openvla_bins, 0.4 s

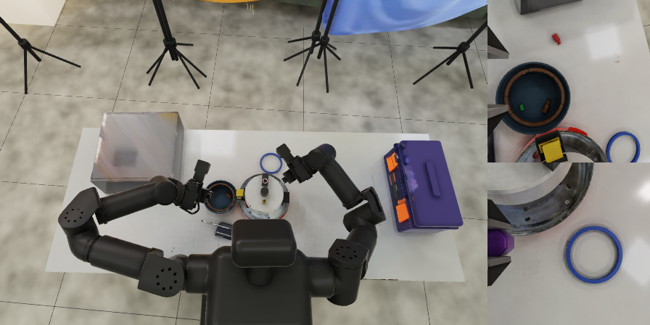R 205 70 1332, -11 24 97, 82 -52 22, 28. L -166 124 1205, 12 6 99, 94 31 -13, 49. Camera 1404, 0 -38 -92

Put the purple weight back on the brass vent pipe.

96 149 73 128 141 172 0 128 128 128 128 128 128 120
